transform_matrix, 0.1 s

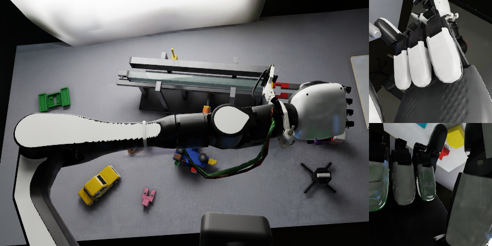R 389 -474 140, -18 33 -93, -90 33 29, 29, tips 48 101 69, 50 47 74, 23 76 8, 36 74 -7, 49 74 -22. L 360 -157 219, -2 -34 -94, 12 -94 33, 10, tips 27 -97 62, 26 -60 64, 13 -81 2, 28 -79 -10, 44 -78 -23. Camera 142 22 852, 28 12 -95, 7 -99 -11
right matrix: -0.403 -0.898 -0.176 0.389 -0.885 0.333 0.327 -0.474 -0.235 0.287 -0.929 0.140; gripper: 0.029; thumb: 0.048 0.101 0.069; index: 0.050 0.047 0.074; middle: 0.023 0.076 0.008; ring: 0.036 0.074 -0.007; little: 0.049 0.074 -0.022
left matrix: 0.992 0.120 -0.022 0.360 0.106 -0.936 -0.337 -0.157 -0.062 0.332 -0.941 0.219; gripper: 0.010; thumb: 0.027 -0.097 0.062; index: 0.026 -0.060 0.064; middle: 0.013 -0.081 0.002; ring: 0.028 -0.079 -0.010; little: 0.044 -0.078 -0.023

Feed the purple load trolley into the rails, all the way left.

right matrix: -0.448 -0.877 -0.175 0.392 -0.872 0.386 0.300 -0.493 -0.196 0.287 -0.938 0.139; gripper: 0.035; thumb: 0.048 0.100 0.069
left matrix: 0.973 0.230 -0.013 0.371 0.212 -0.917 -0.338 -0.167 -0.090 0.326 -0.941 0.225; gripper: 0.000
